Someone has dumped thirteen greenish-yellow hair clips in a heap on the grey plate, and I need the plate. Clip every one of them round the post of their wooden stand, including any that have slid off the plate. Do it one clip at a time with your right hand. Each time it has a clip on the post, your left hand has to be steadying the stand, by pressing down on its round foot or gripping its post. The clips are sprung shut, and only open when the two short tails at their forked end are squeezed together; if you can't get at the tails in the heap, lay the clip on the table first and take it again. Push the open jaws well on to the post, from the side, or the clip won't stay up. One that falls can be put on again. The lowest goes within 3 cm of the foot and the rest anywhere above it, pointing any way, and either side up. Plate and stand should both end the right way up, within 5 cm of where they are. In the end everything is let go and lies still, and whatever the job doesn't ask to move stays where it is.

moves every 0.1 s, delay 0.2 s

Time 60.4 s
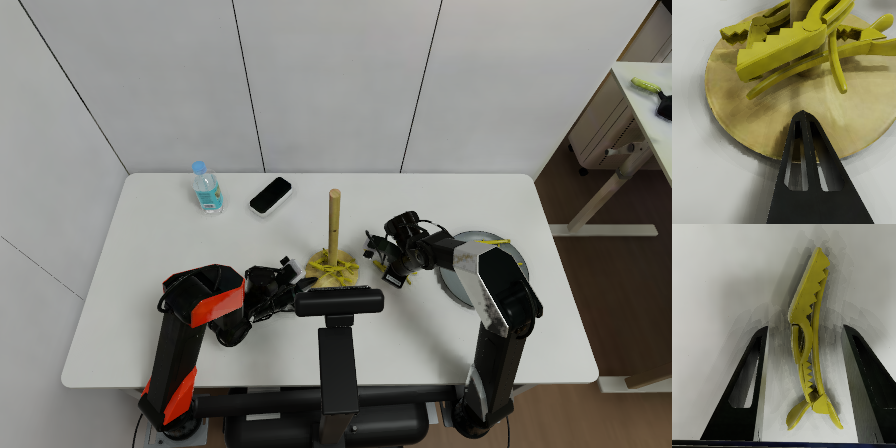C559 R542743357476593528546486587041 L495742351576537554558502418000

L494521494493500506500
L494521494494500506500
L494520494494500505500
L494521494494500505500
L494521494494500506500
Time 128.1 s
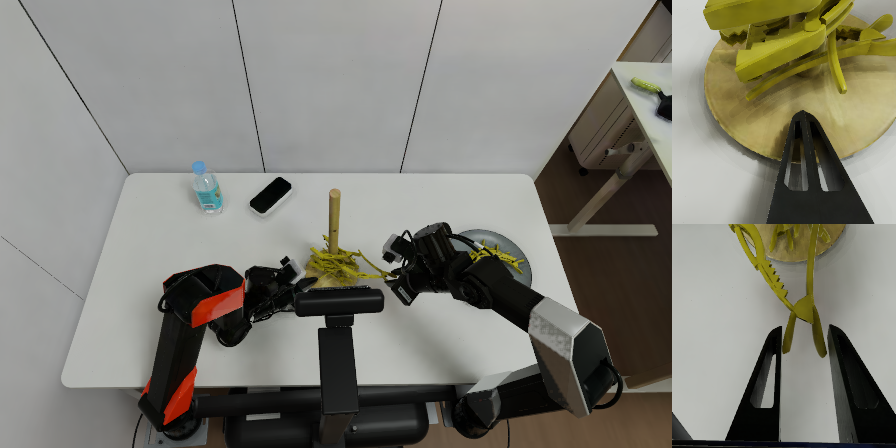C559 R533710338450579535558501582023 L495742351576537554558502418000

R490499509 L494521493494500506500
R495496505 L493521494494500506500
R499496503 L493521494494500506500
R500496503 L493521494494500506500
R500496503 L493521494493500506500
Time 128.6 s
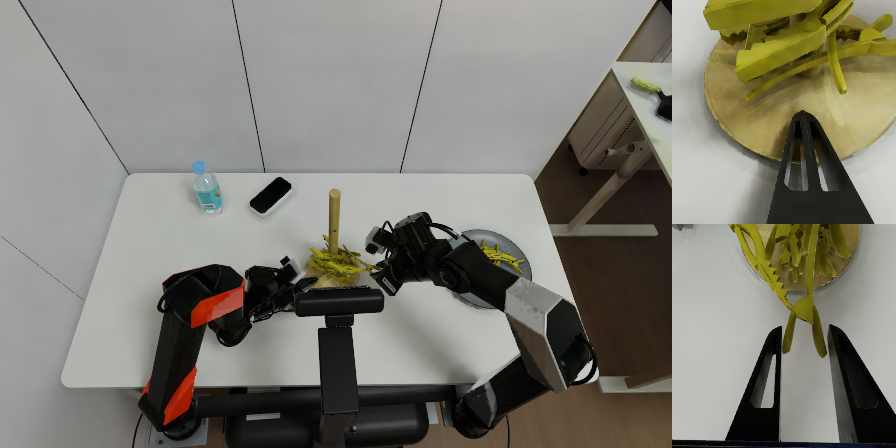C559 R528711341449579533555501583023 L495742351576537554558502418000

R500496503 L493521494494500506500
R500497502 L494521494494500506500
R500498501 L494521493494500505500
L493521494493500506500
L493522494493500506500
L494521494493500506500
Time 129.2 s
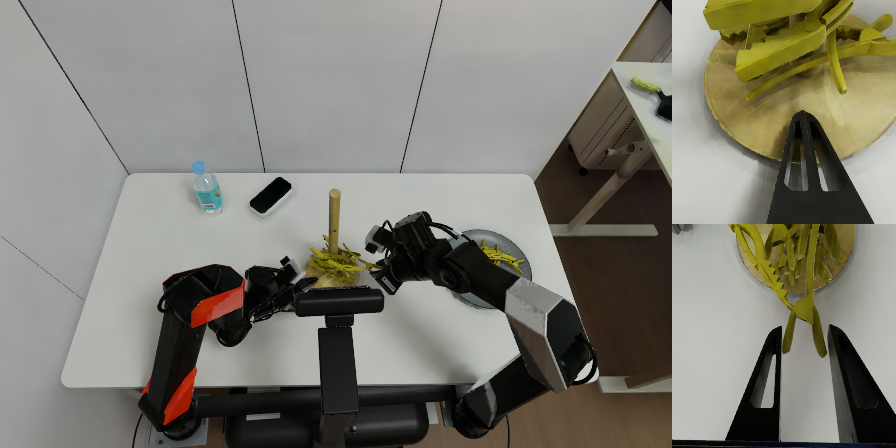C559 R528711341449579534556500583023 L495742351576537554558502418000

L494521494494500506500
L494521493494500506500
R491500509499500502490 L494521494494500505500
R482499518498500504490 L493521494494500506500
R477502523 L493522494494500506500
R479504522 L493522494493500506500
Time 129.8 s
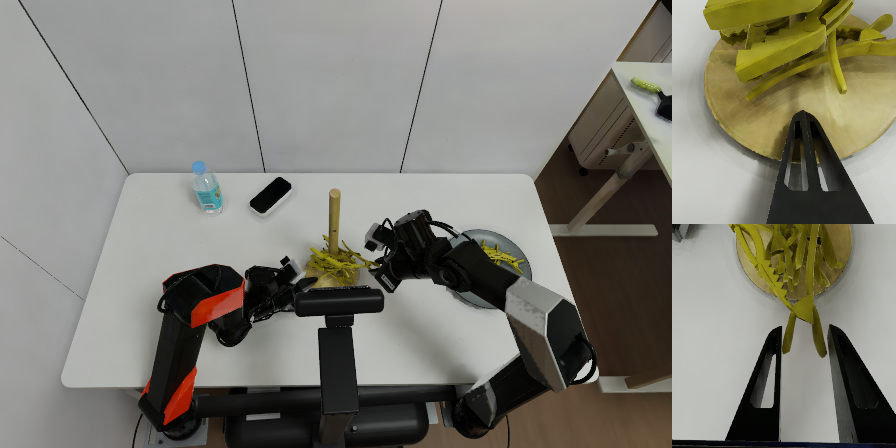C559 R525709344446577534556502583023 L495742351576537554558502418000

R481502517 L493522494493500506500
R484502512 L494522494493500506500
R491503505 L494522494493500506500
R497503501 L494522494494500506500
R500502501500500499526 L494522493494500506500
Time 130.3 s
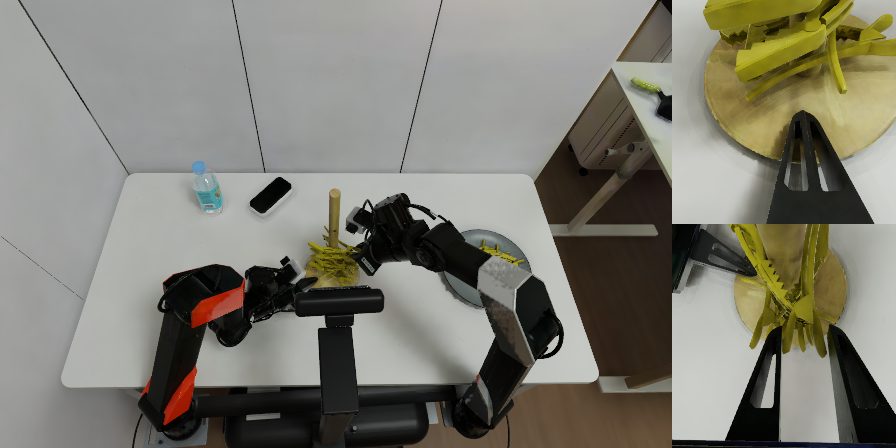C559 R517709351446577534556503583023 L495742351576537554558502418000

R500502501500500499526 L493522493493500506500
R500502500500500499522 L493522494493500506500
R500502500499500499505 L493522494493500506500
L493523493493500506500
L494522493493500506500
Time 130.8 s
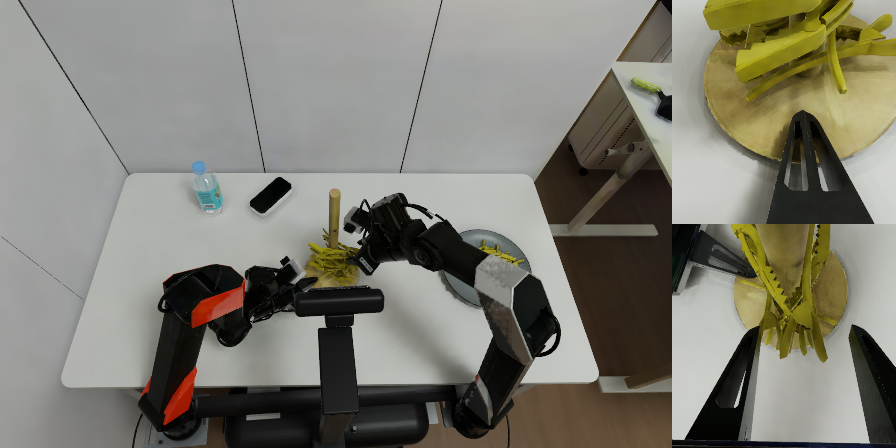C559 R517709351446577534556503583048 L495742351576537554558502418000

L494523493494500506500
L493523494494500506500
L493523494493500506500
L493523494493500506500
L494523493493500506500
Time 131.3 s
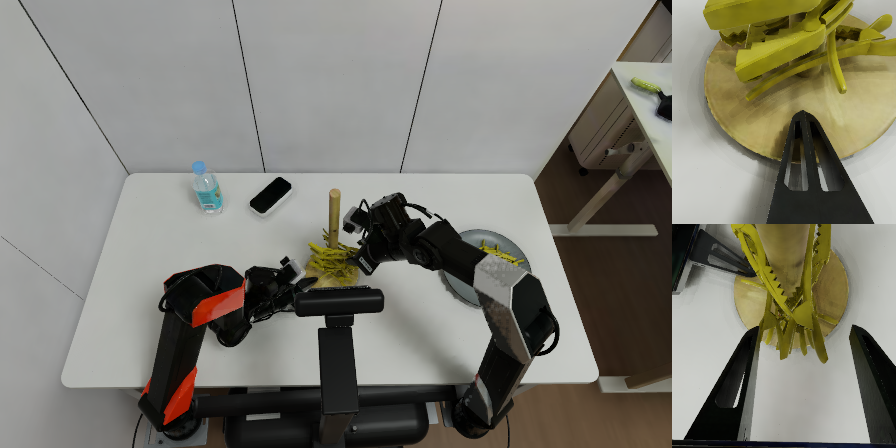C559 R517710351446578533556503583048 L495742351576536554558502418000

L494523493493500506500
L494522494493500506500
L493522494493500506500
L493523494493500506500
R510490495 L494523493493500506500
R520481491 L494523493493500506500
R529469488 L493522494493500506500
R533463487 L493523494493500506500
R535463486 L493522493493500506500
R535463486502502502500 L494522493493500506500
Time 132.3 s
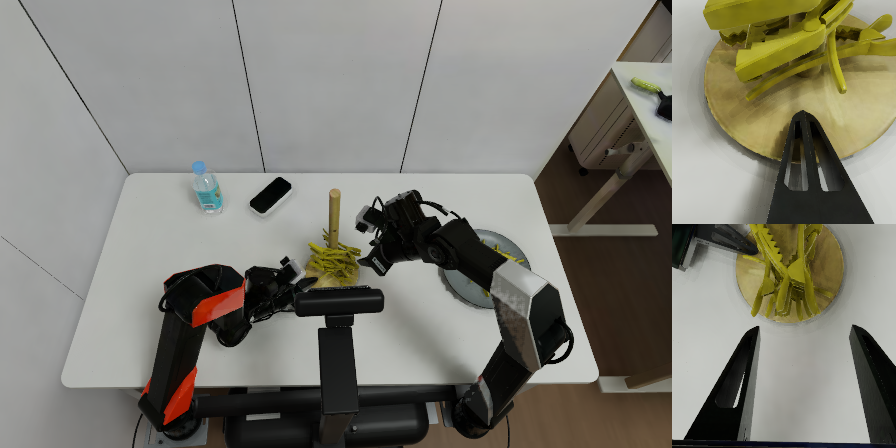C559 R525703348447579532556504583048 L495742351576536554558502418000

R541475492502517502500 L494522493493500506500
R546486497501532502500 L493522494493500506500
R547500500500540502507 L493522494493500506500
R544507502501543502507 L493522494493500506500
R543511502500544502509 L494522493493500506500
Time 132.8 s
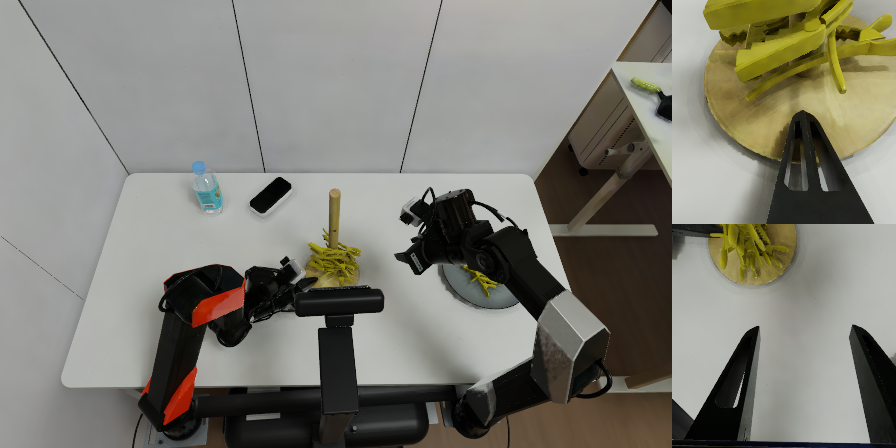C559 R546692344461577550582505557051 L495742351576536554558502418000

R542511501500543502505 L494522493493500506500
R541511502500543502507 L493522494493500506500
R541511502500543502505 L493522494493500506500
R542512501499543501507 L493522494493500506500
R542513502498544501505 L494522493493500506500
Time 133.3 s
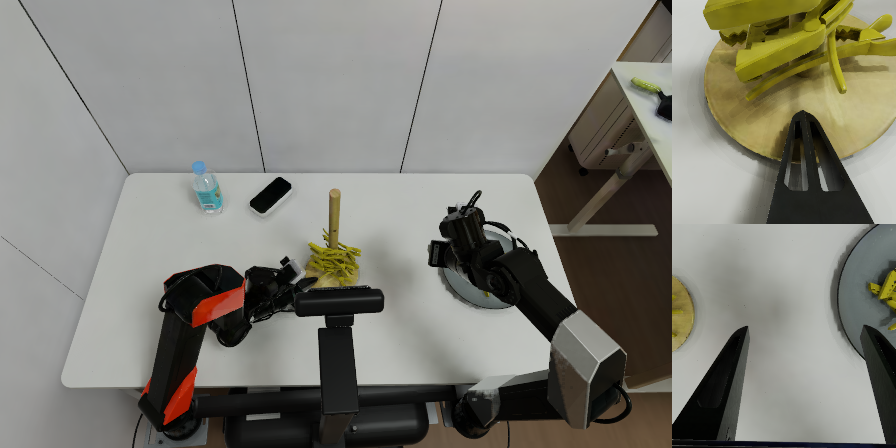C559 R568696346505576565597510480063 L495742351576536554558502418000

R542513503497544501507 L494522493493500506500
R542511503498544501500 L494522493493500506500
R543511503499544501506 L493522494493500506500
R542511503499544502500 L493522494493500506500
R537510503498539501505 L493522494493500506500
